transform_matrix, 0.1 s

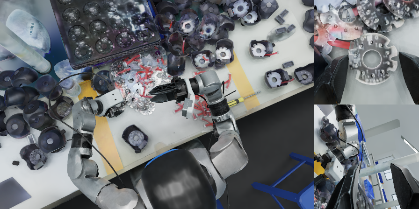R 240 -54 235, 23 97 4, 31 -12 94, 36. L 319 60 12, -3 -54 -84, -100 4 0, 57. Camera 102 8 958, 15 -8 -99, -47 -88 0
right matrix: -0.922 0.312 0.229 0.240 0.203 -0.116 0.972 -0.054 0.330 0.943 0.044 0.235; gripper: 0.036
left matrix: -0.035 -0.999 -0.027 0.319 -0.838 0.044 -0.544 0.060 0.545 0.004 -0.839 0.012; gripper: 0.057

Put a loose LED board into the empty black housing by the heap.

right matrix: -0.922 0.312 0.228 0.240 0.201 -0.116 0.973 -0.054 0.330 0.943 0.044 0.235; gripper: 0.037
left matrix: -0.027 -0.999 -0.042 0.308 -0.843 0.045 -0.536 0.070 0.538 0.020 -0.843 0.026; gripper: 0.050
